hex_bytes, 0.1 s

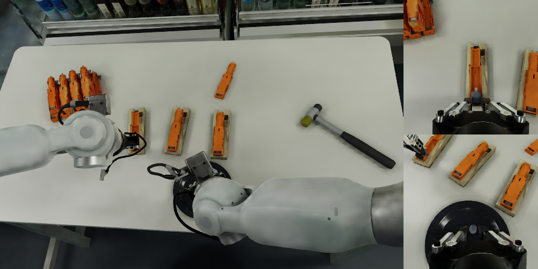R -113 850 278, -23 87 45, 89 1 45, 20. L -300 837 381, -3 94 34, 100 0 8, 18. Camera 872, -12 90 43, 99 13 0

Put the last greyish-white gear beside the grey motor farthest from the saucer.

8067FF7F88048077F5FFF7F67FB80E800800800F75
